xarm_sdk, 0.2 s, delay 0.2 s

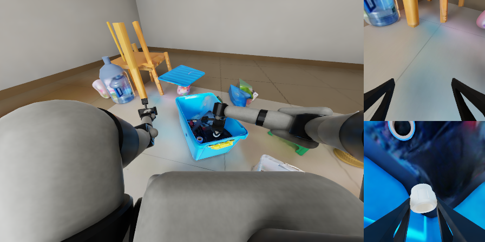R 489 -170 208, -2 -11 -99, 89 -45 3, 39. L 718 346 206, 85 24 -47, 27 -96 0, 89. Base. Camera 63 59 751, 70 1 -71, 1 -100 -1
right.set_servo_cartesian([489.5, -170.4, 208.3, 178.1, 6.2, 63.3])
right.set_gripper_position(371)
left.set_servo_cartesian([718.4, 345.9, 205.7, 179.9, -62.2, 16.0])
left.set_gripper_position(844)
base.move(0.0, 0.0, 0.0)

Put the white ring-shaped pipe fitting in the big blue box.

right.set_servo_cartesian([489.7, -150.8, 173.4, 178.8, 7.6, 63.1])
right.set_gripper_position(0)
left.set_servo_cartesian([718.5, 345.8, 205.9, 179.9, -62.2, 16.0])
